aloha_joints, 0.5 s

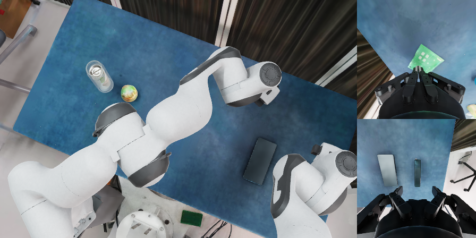R joints -32 10 17 -134 -8 138 -63, 476 -377 128, -10 -1 -100, 16 -99 0, 85. L joints -29 52 5 -79 11 131 22, 678 -35 43, 11 19 -98, -98 20 -7, 1. Camera 218 -64 1473, 16 11 -98, 53 -85 -1
[-0.513, 0.908, 0.084, -1.378, 0.199, 2.282, 0.386, 0.02, -0.554, 0.175, 0.303, -2.336, -0.131, 2.409, -1.097, 1.00]

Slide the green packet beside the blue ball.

[-0.534, 0.904, 0.086, -1.409, 0.205, 2.283, 0.353, 0.00, -0.554, 0.176, 0.302, -2.335, -0.131, 2.409, -1.097, 1.00]
